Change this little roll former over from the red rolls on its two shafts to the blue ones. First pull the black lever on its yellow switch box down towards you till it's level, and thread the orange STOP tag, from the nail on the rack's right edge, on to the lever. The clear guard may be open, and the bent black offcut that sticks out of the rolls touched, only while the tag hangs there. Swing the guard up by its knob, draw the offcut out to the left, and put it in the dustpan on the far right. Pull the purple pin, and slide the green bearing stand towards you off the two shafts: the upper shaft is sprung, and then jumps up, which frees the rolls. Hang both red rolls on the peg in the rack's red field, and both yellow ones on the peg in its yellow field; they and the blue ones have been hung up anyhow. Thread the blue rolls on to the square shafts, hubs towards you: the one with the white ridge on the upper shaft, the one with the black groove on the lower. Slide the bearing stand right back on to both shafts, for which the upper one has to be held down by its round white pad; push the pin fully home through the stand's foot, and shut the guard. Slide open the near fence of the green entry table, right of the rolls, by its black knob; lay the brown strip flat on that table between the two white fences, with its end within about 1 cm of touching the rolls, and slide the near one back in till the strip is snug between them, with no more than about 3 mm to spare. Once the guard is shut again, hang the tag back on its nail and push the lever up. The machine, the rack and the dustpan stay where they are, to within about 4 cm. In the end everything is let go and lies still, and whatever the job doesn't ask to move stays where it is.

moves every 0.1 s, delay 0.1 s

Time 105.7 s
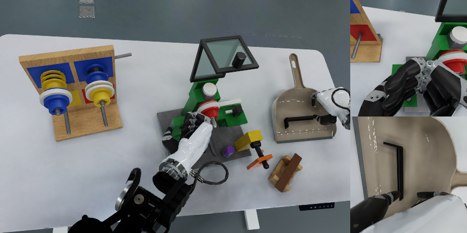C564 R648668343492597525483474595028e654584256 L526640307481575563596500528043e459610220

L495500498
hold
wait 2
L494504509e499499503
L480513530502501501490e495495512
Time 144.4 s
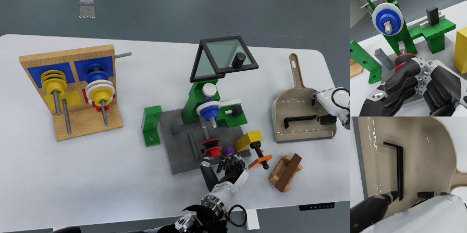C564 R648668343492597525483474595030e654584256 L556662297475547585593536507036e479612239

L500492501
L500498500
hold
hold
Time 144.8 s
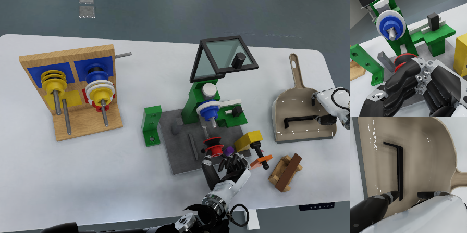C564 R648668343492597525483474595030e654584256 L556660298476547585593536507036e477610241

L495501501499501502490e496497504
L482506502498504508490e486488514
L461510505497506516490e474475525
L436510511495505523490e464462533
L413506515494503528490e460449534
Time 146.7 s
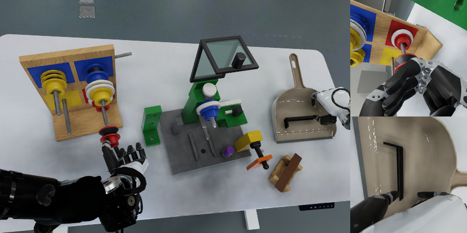C564 R648668343492597525483474595030e654584256 L485659300441536572544589492036e450571258

L498501508e495507493
L498501508e493507491
L492504505
L493503509
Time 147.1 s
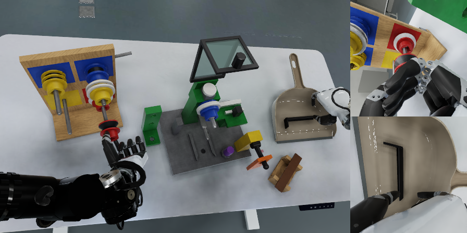C564 R648668343492597525483474595030e654584256 L485659304440535572544589493036e449573256

L494503513
L495502512
L496501512e497505495
L496502513e497507494
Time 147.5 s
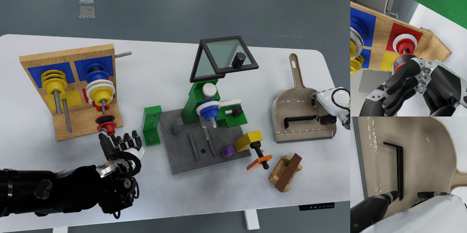C564 R648668343492597525483474595030e654584256 L483660309440535572544589493036e449573256

L493505509
L494503509
L496502510
L498501508
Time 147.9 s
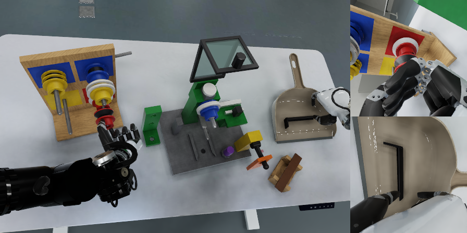C564 R648668343492597525483474595030e654584256 L481661313440535572544590493036e449574255

L499500506e498506495
L500500503500501500527e497506495
L496504498499500501527
L498502499499500500515
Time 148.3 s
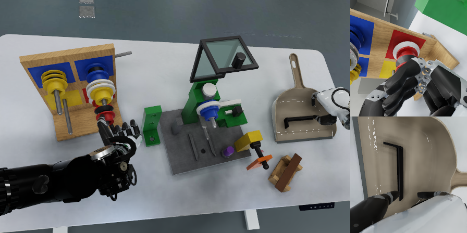C564 R648668343492597525483474595030e654584256 L481660315440535572544590493045e448576254

L499502499500500500505
hold
hold
hold
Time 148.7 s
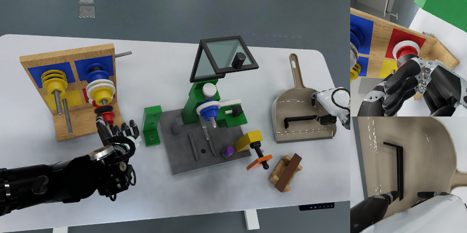C564 R648668343492597525483474595030e654584256 L481660315440535572544590493053e448576254

L501500495
L503500491
L503500489
L501500494
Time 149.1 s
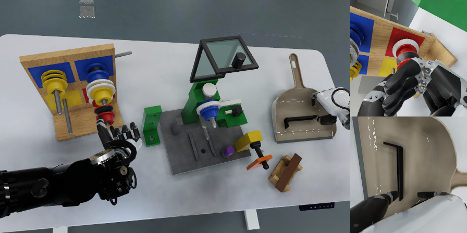C564 R648668343492597525483474595030e654584256 L481660313440535572544590493053e448576254

L501500494
L502499493
L502500492
L502500493
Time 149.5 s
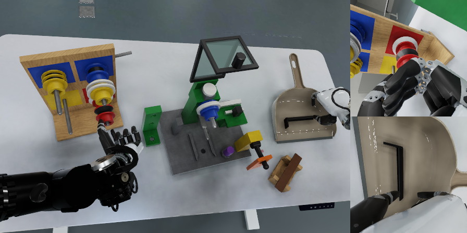C564 R648668343492597525483474595030e654584256 L482660311440535572544590493053e448576253

L501500494
L501494497
L500488499
L500484501
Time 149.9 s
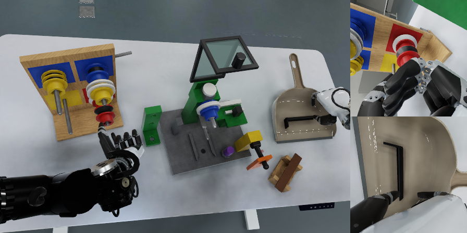C564 R648668343492597525483474595030e654584256 L483659309440535572544590493053e447575253

L500485502
L500491502
L500496501
hold
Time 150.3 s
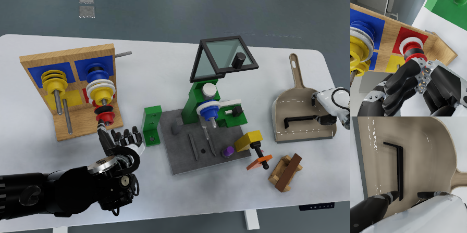C564 R648668343492597525483474595030e654584256 L483655309440535572544590493053e446573253

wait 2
L502499500500499499500e499501498
L507498497500499494500e495505493
L513498492501499489500e490509484
L513495490502497485500e486513476
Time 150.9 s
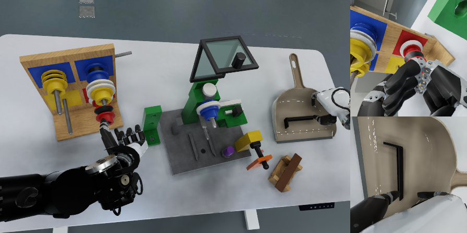C564 R648668343492597525483474595030e654584256 L485653309442537572550587495053e444574250

L511491489503496483500e484514469
L505485490504495483500e483513463
L498480491506495485500e483510460
L491476492508495487500e485506459
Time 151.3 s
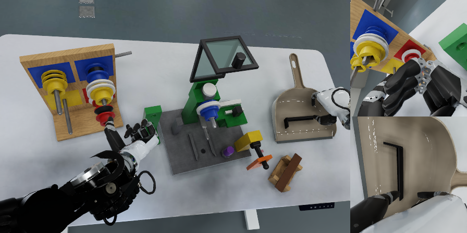C564 R648668343492597525483474595030e654584256 L491645309449544573570572505053e439579239

L487474493508495489500e487502460
L484475493508496493500e489499464
L485478493507497495500e492497470
L488484494505498497500e494496477
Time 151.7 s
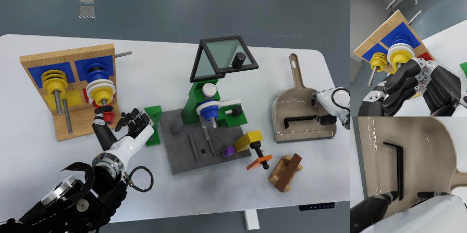C564 R648668343492597525483474595030e654584256 L486631309451540577579559520053e434580225

L492491495e496497486
L496498496e498498493
L499502497
L500502498
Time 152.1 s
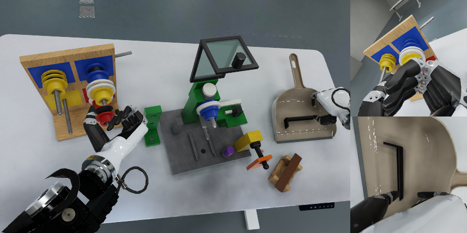C564 R648668343492597525483474595030e654584256 L484627308450538578579557523053e432579219

hold
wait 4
L499503505
L499507510
L498509513501498500500
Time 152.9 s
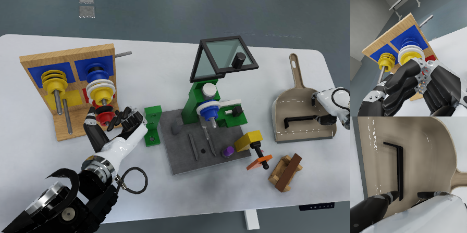C564 R648668343492597525483474595030e654584256 L483629308450539578579557522053e433579219

L499506510
L498502511
L497500513
L496499515
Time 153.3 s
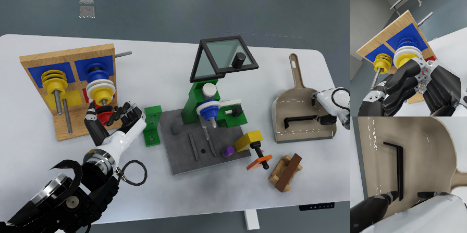C564 R648668343492597525483474595030e654584256 L482631312449539577579557524053e434582221

L496499514
L497498510
L498498507
L499499504500500500463
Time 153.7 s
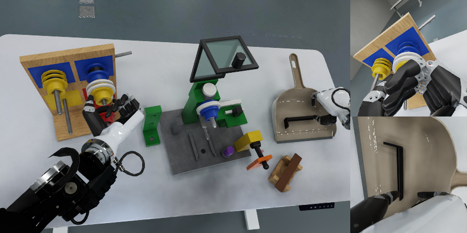C564 R648668343492597525483474595030e654584256 L481631316449538577579557524053e435582223

L500499503500500500463
L500499502500500500487
L500499502500500500489
L500499501500500500489
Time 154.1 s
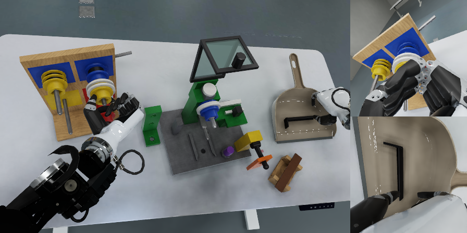C564 R648668343492597525483474595030e654584256 L481631317449538577579557523034e435582224

L500499501500500500489
L500498499
L501497497
L503497492
L503499488
L504501485
L503501487
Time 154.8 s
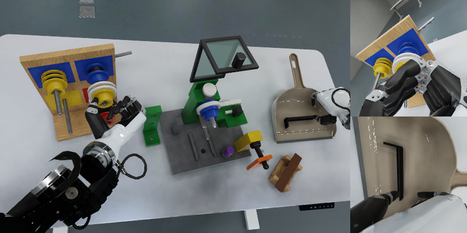C564 R648668343492597525483474595030e654584256 L483630314449538577579557524034e434582222

L503500487
L503500486
L504501485
L503501487
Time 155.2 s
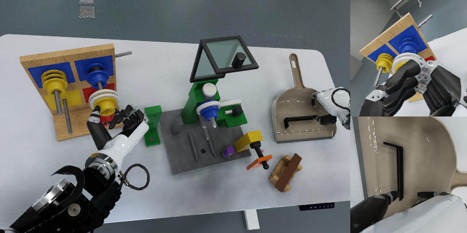C564 R648668343492597525483474595030e654584256 L484629309449538577579557524034e433581220

L503500487
L503500486
L504500486
L503500487
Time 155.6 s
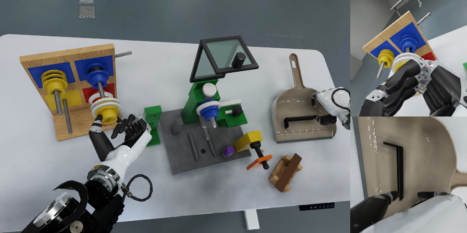C564 R648668343492597525483474595030e654584256 L486629304449538577579557524034e433581218

L502501492
L499503493
L498504493
L498505492
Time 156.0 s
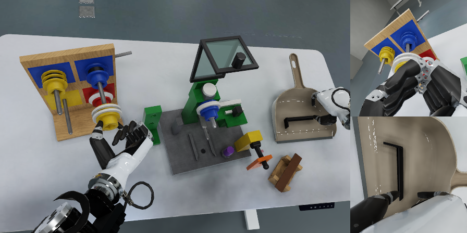C564 R648668343492597525483474595030e654584256 L486630301449538577579557524034e433581217

L499504492
L499504492
L499504493
L498503494
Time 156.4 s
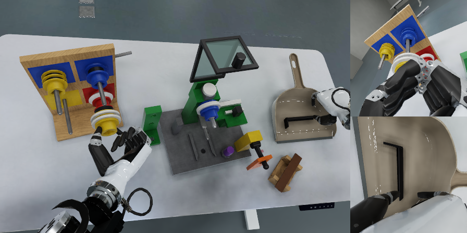C564 R648668343492597525483474595030e654584256 L486631298449538577579557523034e433580215

L498502495
L499502495
L499503495
L499502496
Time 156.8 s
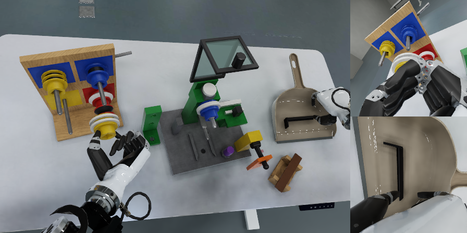C564 R648668343492597525483474595030e654584256 L486632296449538577579557523034e432580214

L499502496
L499502496
L499502496
L499501497
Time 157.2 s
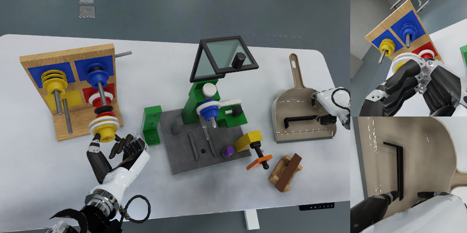C564 R648668343492597525483474595030e654584256 L485633295449538577579557523034e432580213

L499501497
L500501497
L500501496
L500501496
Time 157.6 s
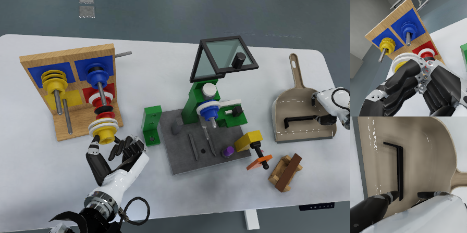C564 R648668343492597525483474595030e654584256 L485634294449538577579557523034e432580212

L499502497
L499502497
L499502497
L498501498
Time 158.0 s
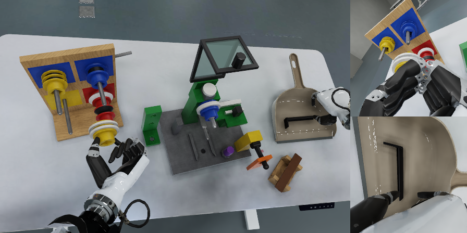C564 R648668343492597525483474595030e654584256 L485634293450538577579557523034e432580212

L499501499
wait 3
L498502501501500500490e501502497
L496506507503501500490e503508491
L491514511504502500490e507515484
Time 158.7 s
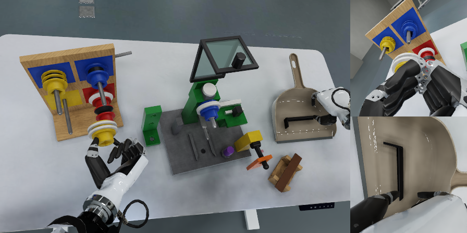C564 R648668343492597525483474595030e654584256 L485634294450537578579556524034e433581210

L483525509503502499490e511519476
L474536501e514520470
L467545489496498500490e516518468
L465547480493497499490e516514469
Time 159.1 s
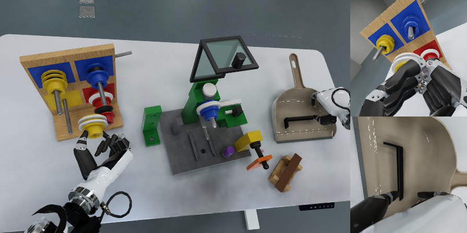C564 R648668343492597525483474595030e654584256 L476643299452532582579555525034e437587201

L469541476493497498490e514510473
L479528480494497499490e510506482
L492514489497498499490e505503492
L499503497
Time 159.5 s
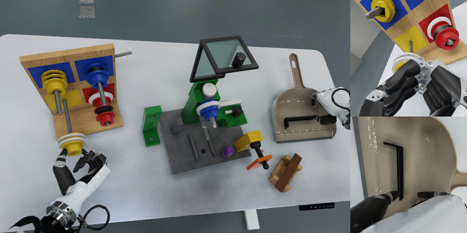C564 R648668343492597525483474595030e654584256 L465656292449538577579556524034e441591192

hold
hold
hold
L499504504
L497509508501499500490
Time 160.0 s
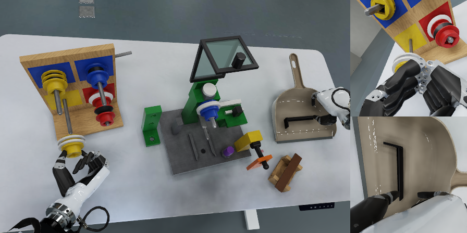C564 R648668343492597525483474595030e654584256 L465657291449539577579556524034e442591192

L497509511502499501490
L498504511
L499500511
L499499511
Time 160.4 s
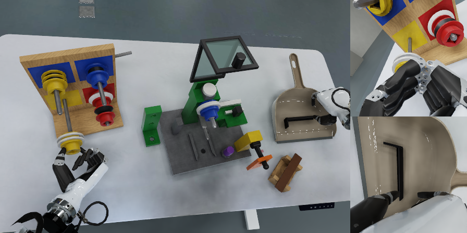C564 R648668343492597525483474595030e654584256 L463660295448537577578557526034e443594195

L497500511
L496500513
L496499515
L496499516
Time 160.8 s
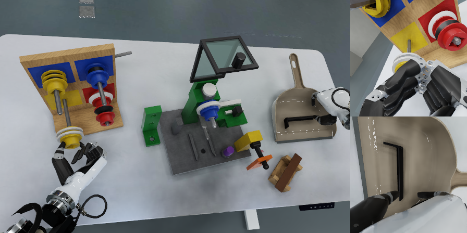C564 R648668343492597525483474595030e654584256 L462660298448537577578557525034e443596197

L497499512
L497499513
L497499515
L496499516
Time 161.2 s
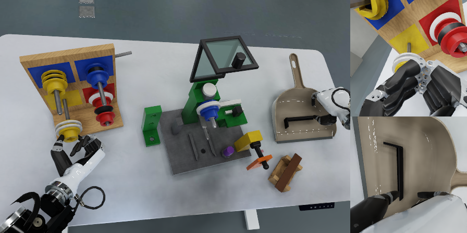C564 R648668343492597525483474595030e654584256 L460661303448537577578557525034e444597201

L497498512
L497499513
L497499515
L497499516
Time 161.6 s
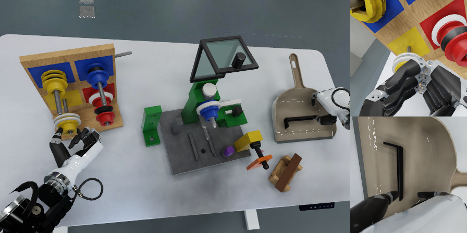C564 R648668343492597525483474595030e654584256 L459661308448537577578557525034e444598205

L498499512
L498499512
L497500514
L497499516
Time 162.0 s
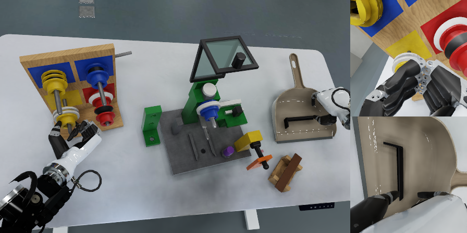C564 R648668343492597525483474595030e654584256 L457662313448537577578557526034e445599208

L498499513
L499498511
L498499512
L498499510
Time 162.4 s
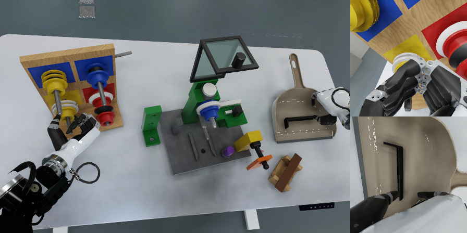C564 R648668343492597525483474595030e654584256 L456662317448537577578557526034e445600212

L500498508
L501499504501501499527
L501499502501501499527
L500500501500500500515
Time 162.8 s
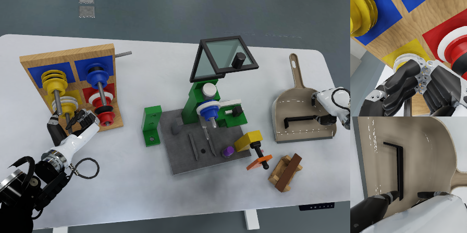C564 R648668343492597525483474595030e654584256 L455662319449537577579556526044e446600214

L501500501500500500505
hold
hold
hold
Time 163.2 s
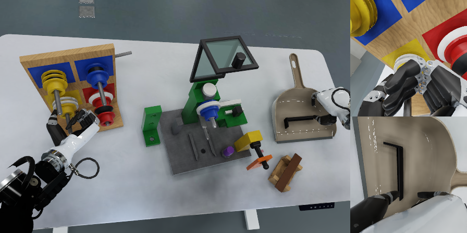C564 R648668343492597525483474595030e654584256 L455662319449537578579556526051e446600214

L502499496
L503499491
L502501488
L501501489
L501500491
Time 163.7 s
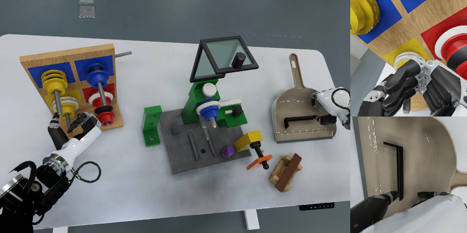C564 R648668343492597525483474595030e654584256 L457661317449537578579555526051e445600212

L501500491
L500501492
L500501494
L501496493
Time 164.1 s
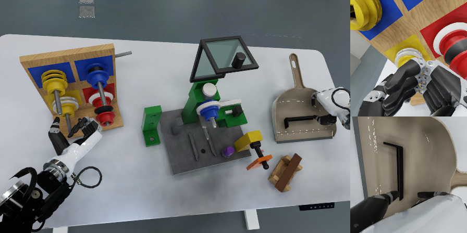C564 R648668343492597525483474595030e654584256 L458661314449537578579555526051e445599209

L502491491
L502490489
L501492489
L499497493
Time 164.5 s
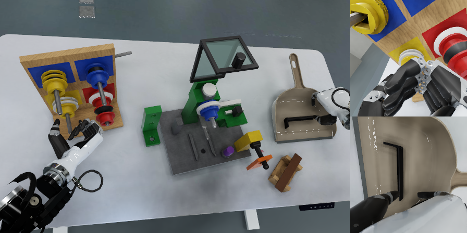C564 R648668343492597525483474595030e654584256 L459658311449537578579555526051e444598207

L498500497
hold
hold
L499497499e499499498
L497487500498498501500e497496496
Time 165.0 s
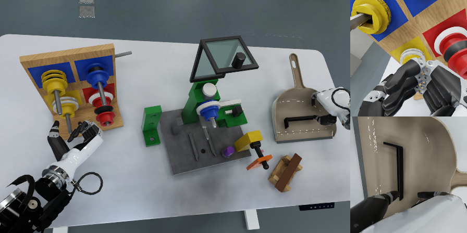C564 R648668343492597525483474595030e654584256 L459657310449537578579556526051e443597205

L497476499497497501500e495492493
L499466498498498502500e493489490
L502462494497500503500e492487489
L506461490496501504500e492486489
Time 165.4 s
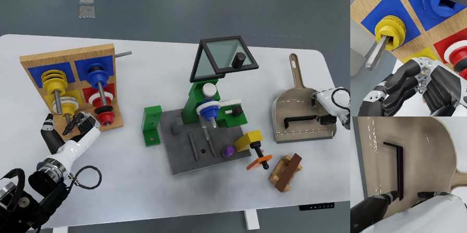C564 R648668343492597525483474595030e654584256 L457645310445538574577558527051e441594202

L508465488496502505500e493487490
L508472488497503505500e495490492
L506483491498502504500e497493495
L503494495e498497498
